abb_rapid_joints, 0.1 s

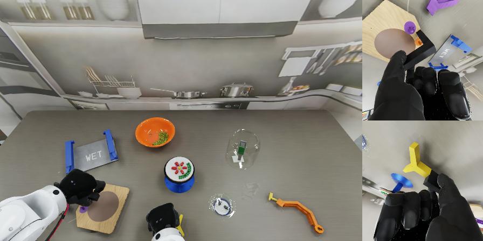R joints -104 -83 47 -104 -116 10 33, 320 42 32, -1 17 -99, -100 -10 0, 14, tips -16 -136 174, -17 -167 172, -13 -137 112, 1 -131 102, 13 -132 90. L joints 99 -25 -63 -113 61 8 -17, 386 257 79, -5 -18 -98, 98 -18 -2, 19, tips 3 135 182, 1 169 179, 2 139 117, 13 138 106, 27 128 86. Camera 118 -33 696, 71 2 -70, 2 -100 -1
T_ROB_R: MoveAbsJ [-103.9,-83.2,46.8,-103.8,-115.9,10.1,33.0], vmax, fine, tool0;
T_ROB_R: g_MoveTo 13.6;
T_ROB_R: Set_thumb [-15.6,-136.2,174.0];
T_ROB_R: Set_index [-16.6,-166.7,171.9];
T_ROB_R: Set_middle [-13.0,-136.7,112.2];
T_ROB_R: Set_ring [1.5,-130.9,102.3];
T_ROB_R: Set_little [12.8,-132.0,90.2];
T_ROB_L: MoveAbsJ [98.8,-24.9,-63.4,-113.5,60.8,7.8,-16.6], vmax, fine, tool0;
T_ROB_L: g_MoveTo 18.8;
T_ROB_L: Set_thumb [3.0,134.9,181.6];
T_ROB_L: Set_index [0.7,168.9,179.0];
T_ROB_L: Set_middle [2.1,139.2,117.1];
T_ROB_L: Set_ring [13.1,137.9,106.5];
T_ROB_L: Set_little [26.8,128.3,86.4];

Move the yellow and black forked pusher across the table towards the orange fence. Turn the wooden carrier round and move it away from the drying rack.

T_ROB_R: MoveAbsJ [-104.2,-83.1,46.3,-108.4,-116.7,8.5,37.1], vmax, fine, tool0;
T_ROB_R: g_MoveTo 4.3;
T_ROB_R: Set_thumb [-15.7,-136.1,174.0];
T_ROB_R: Set_index [-16.7,-167.0,172.0];
T_ROB_L: MoveAbsJ [99.8,-21.4,-66.2,-117.3,57.7,8.6,-18.3], vmax, fine, tool0;
T_ROB_L: g_MoveTo 8.8;
T_ROB_L: Set_thumb [2.9,134.9,181.6];
T_ROB_L: Set_index [0.6,169.1,179.1];
